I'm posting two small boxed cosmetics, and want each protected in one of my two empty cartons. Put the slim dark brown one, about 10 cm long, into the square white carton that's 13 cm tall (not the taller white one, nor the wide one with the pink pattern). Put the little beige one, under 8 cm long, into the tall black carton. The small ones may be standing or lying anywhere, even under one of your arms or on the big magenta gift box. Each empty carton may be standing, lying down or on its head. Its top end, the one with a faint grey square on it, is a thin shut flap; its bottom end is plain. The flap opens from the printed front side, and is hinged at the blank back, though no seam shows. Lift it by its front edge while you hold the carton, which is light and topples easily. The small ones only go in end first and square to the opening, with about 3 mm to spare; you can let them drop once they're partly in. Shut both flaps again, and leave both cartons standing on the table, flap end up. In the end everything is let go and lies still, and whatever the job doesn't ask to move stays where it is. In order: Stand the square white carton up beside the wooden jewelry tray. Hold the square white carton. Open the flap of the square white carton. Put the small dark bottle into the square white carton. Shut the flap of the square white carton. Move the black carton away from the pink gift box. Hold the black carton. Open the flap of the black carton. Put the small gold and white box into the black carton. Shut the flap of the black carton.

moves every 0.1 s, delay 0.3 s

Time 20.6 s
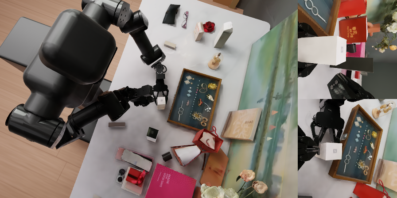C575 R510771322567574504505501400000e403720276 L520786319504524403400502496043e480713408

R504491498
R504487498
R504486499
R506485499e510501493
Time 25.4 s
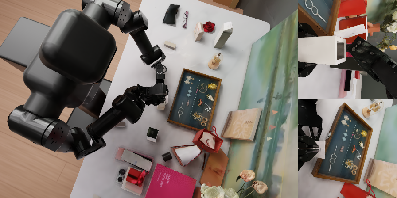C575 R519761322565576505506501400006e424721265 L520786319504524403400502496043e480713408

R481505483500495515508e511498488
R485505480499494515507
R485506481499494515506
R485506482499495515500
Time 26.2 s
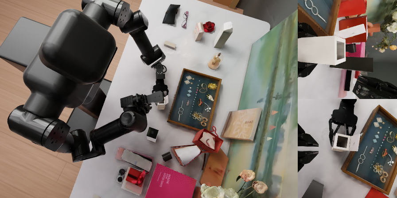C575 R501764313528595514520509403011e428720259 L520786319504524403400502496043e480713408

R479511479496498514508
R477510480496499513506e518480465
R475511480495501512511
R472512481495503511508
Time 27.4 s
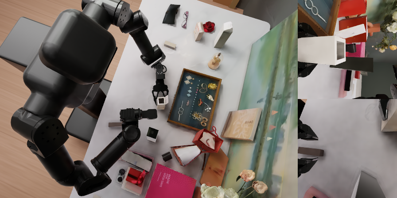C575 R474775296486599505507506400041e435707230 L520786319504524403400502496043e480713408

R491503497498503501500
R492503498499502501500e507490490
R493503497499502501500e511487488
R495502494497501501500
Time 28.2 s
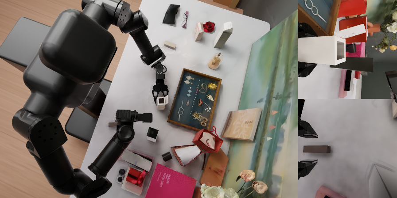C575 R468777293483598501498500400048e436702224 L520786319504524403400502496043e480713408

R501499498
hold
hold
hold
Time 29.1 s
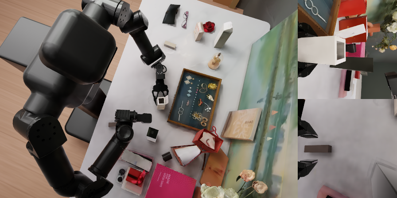C575 R467781293484599500498500400048e437701224 L520786319504524403400502496043e480713408

R494529501500499500500e504504506
R494528500e505503506
R496526499
R499515499
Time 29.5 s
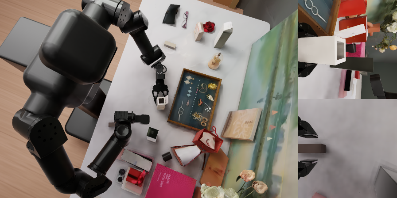C575 R464792293485599500499500400048e436703226 L520786319504524403400502496043e480713408

R499505500499500500494
R500500501500500499494
R500500501500500499488
R499500501500500500488
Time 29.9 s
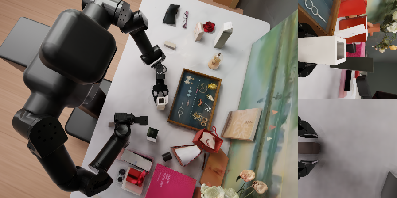C575 R464798292485599499500499400047e437704228 L520786319504524403400502496043e480713408

R499501500500500500488
R500501501500500500488
R500500501500500500488
R500500500500500500488
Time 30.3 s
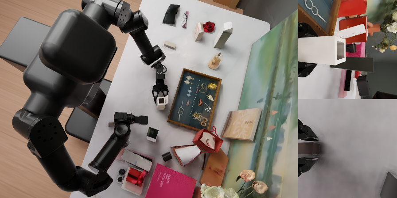C575 R464798293486599499500499400032e437704228 L520786319504524403400502496043e480713408

R500500500500500500488
R500500500500500500494
R500500500500500500494
R500500500500500500494
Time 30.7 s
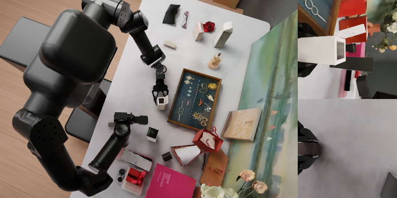C575 R463799293486599499500499400025e437704228 L520786319504524403400502496043e480713408

R500500500500500500504
R500497500
R500494500
R500478500
R501464499
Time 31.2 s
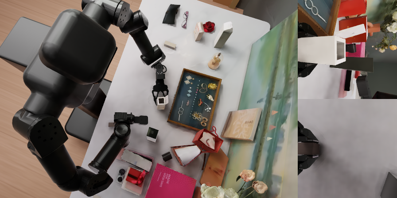C575 R463798293486599499500499400025e437704227 L520786319504524403400502496043e480713408

R504475500
R504492500
hold
hold
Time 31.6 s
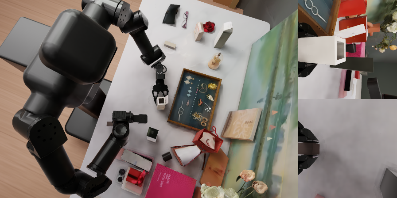C575 R463789293486599499500499400025e436702225 L520786319504524403400502496043e480713408

hold
R508492502503502493500
R514484505505503486500
R514480507507503483500
R513481508507503483500
R513481507507503484500
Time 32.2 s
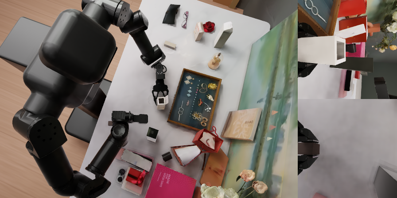C575 R467786293496600502497502400025e433701222 L520786319504524403400502496043e480713408

R512481508507502484500
R513481507507503484500
R512481507507503484500
R512481507507503484500
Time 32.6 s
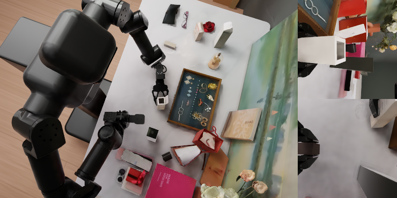C575 R474778296522597512495513401025e425698217 L520786319504524403400502496043e480713408

R511482508507503484500
R511482508507502484500
R510483508507502484500
R511483507506503484500
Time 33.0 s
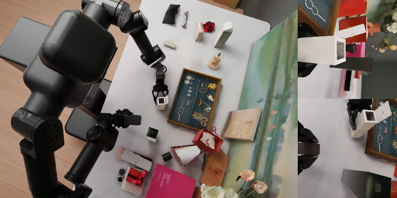C575 R481769299546587519495524403025e417696215 L520786319504524403400502496043e480713408

R510483508506503485500
R511484508506503485500
R512485507506503484500
R512485509505502484500
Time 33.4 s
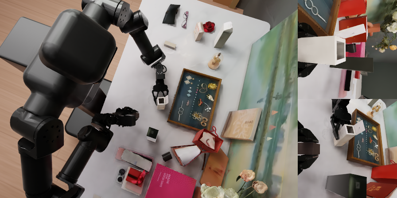C575 R487761302567570525499534406025e411696216 L520786319504524403400502496043e480713408

R512486509505502485500
R513486510505503485500e491514516
R514486509504503485500e492516519
R514487510503503485500
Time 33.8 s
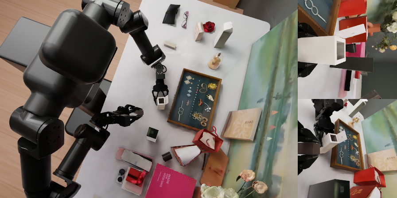C575 R494753304582550526504541409025e408700220 L520786319504524403400502496043e480713408

R515488509502503485500
R516489511501503485500
R517489510500504485500
R518492512498504486500
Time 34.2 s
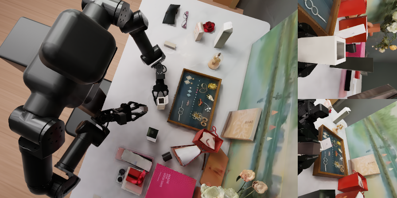C575 R500747308593529524510543410025e407706227 L520786319504524403400502496043e480713408

R519495513495505487500
R519498513492505489500
R517501513492505492500
R514503511492504494500
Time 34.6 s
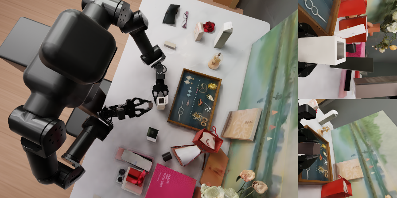C575 R508743312598509518513537408025e411712236 L520786319504524403400502496043e480713408

R508502507496502497500
R507502505496502497500e500505512
R508501505495502496500e501505514
R507502506496502497500
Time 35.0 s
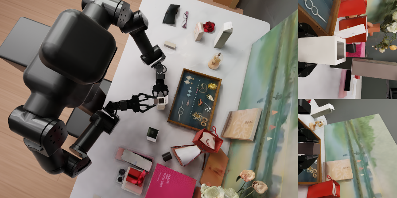C575 R513743316599502512511527404025e415717245 L520786319504524403400502496043e480713408

R505502505497502498500
R505501505497502498500
R505501505497502498500
R506501505496502498500
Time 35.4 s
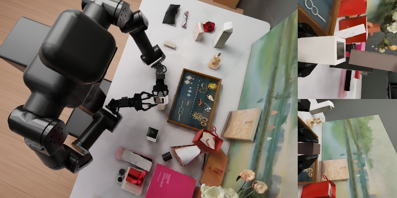C575 R516744317600498509509521403025e416718249 L520786319504524403400502496043e480713408

R504501504497501498500
R502500502
hold
R501499501
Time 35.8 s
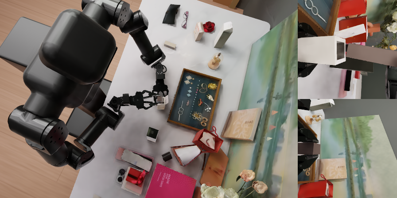C575 R518744319600496506507516402025e417719252 L520786319504524403400502496043e480713408

R501499501
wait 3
R498503501
R497506501499501499500
R496508500
R495508500
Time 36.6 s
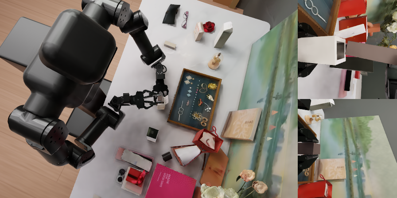C575 R518745319600494506507515401025e418720253 L520786319504524403400502496043e480713408

R495506498
R495504497
R500505502495500506500
R504506506492500510500
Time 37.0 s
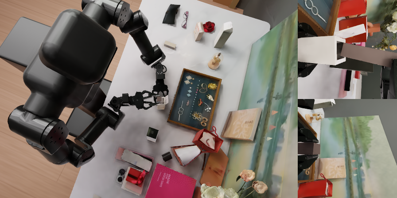C575 R517747318600494505506515401025e418720254 L520786319504524403400502496043e480713408

R505501505494500508500
R504501503496500505500
R504503503496500505500
R504503504496500506500
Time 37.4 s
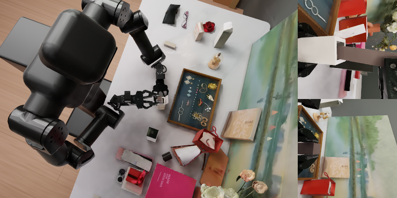C575 R518748320600504505505507400025e417719252 L520786319504524403400502496043e480713408

R504502504496500505500
R505502504496500505500
R504502503497500504500
R502499502
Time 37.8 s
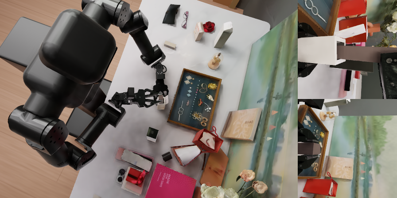C575 R520750321599512505505501400025e418719251 L520786319504524403400502496043e480713408

hold
hold
hold
R500505500
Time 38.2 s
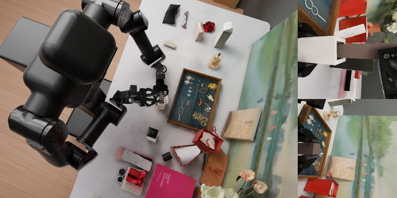C575 R521750322599515504505499400025e419719251 L520786319504524403400502496043e480713408

R500509500
R500511500
R499510501
R499509501
R499508501
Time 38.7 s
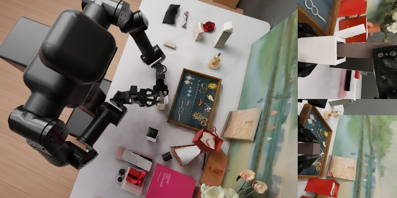C575 R521753322599515504504499400025e419719252 L520786319504524403400502496043e480713408

R499507501
R498507501
R498504501500499500514
R498502501500499500511
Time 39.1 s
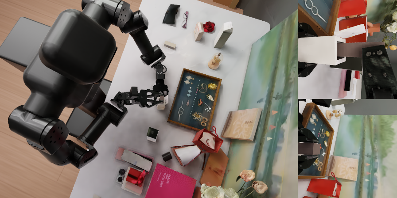C575 R521756322599515504504499400025e420720253 L520786319504524403400502496043e480713408

R499501501500500500507
hold
hold
hold
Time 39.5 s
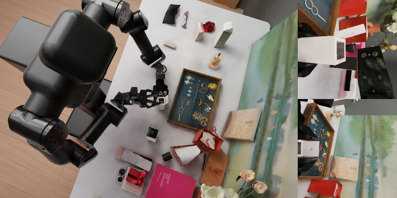C575 R521756322599515505505499400035e420720254 L520786319504524403400502496043e480713408

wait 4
R501499500500500507495
R502498500500500514495
R505492499500500516490
R506491498500500516493
R507490498500500516490
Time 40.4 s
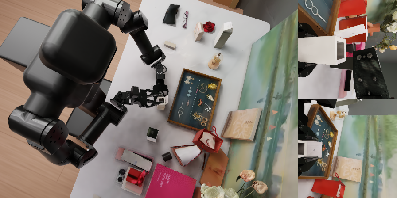C575 R520758323596526505505499400031e420719252 L520786319504524403400502496043e480713408

R507491498499500516493
R508490499500501515490
R507490500500501515493
R507491500500500516491
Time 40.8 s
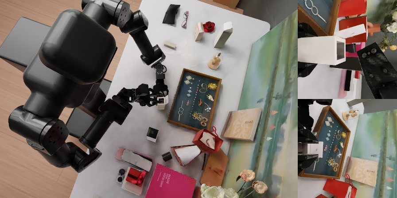C575 R521757322586550504505499400020e423719251 L520786319504524403400502496043e480713408

R509491500500500515494
R512491499500501514494
R512492499500501514500
R524493499500500510495
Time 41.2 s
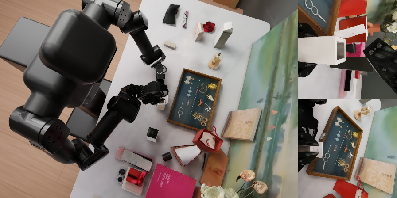C575 R523755322572570504505500400008e431719255 L520786319504524403400502496043e480713408

R535495500500500506500
R528505498499501503500
R516514499
R496515499e501498488
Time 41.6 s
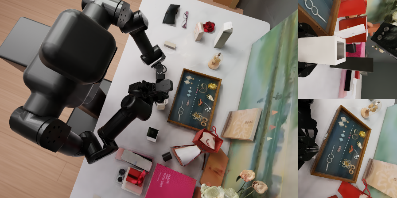C575 R530753323559580504505501400000e440718261 L520786319504524403400502496043e480713408

R483508499500500500504e493500484
R478506498
R477507499
R477511500
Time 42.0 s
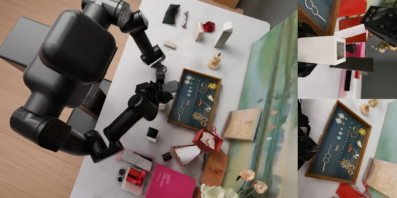C575 R531758322559581502504500400000e443717261 L520786319504524403400502496043e480713408

R479514499
R485515500
R491514500e496499492
R496510500e501498493
